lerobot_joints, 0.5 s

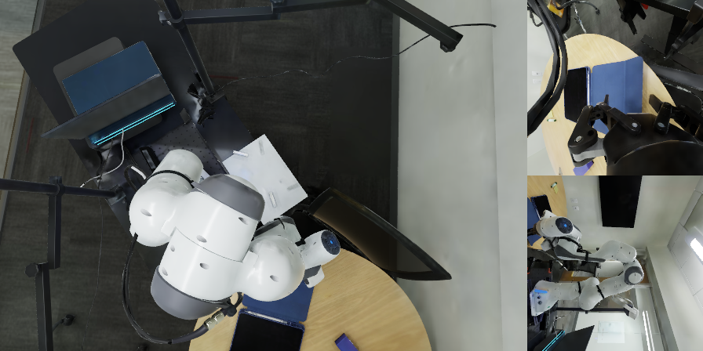R joints 30 20 -3 -144 -54 140 39, 380 94 30, 11 -55 -83, -56 65 -51, 88. Camera 162 189 1067, -10 6 -99, 57 82 -1
{"j1.pos": 30.5, "j2.pos": 19.7, "j3.pos": -3.1, "j4.pos": -144.4, "j5.pos": -53.9, "j6.pos": 139.8, "j7.pos": 38.9, "grip.pos": 100}

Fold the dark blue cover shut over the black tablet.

{"j1.pos": 30.0, "j2.pos": 23.1, "j3.pos": -4.3, "j4.pos": -142.8, "j5.pos": -55.5, "j6.pos": 142.3, "j7.pos": 39.9, "grip.pos": 80}
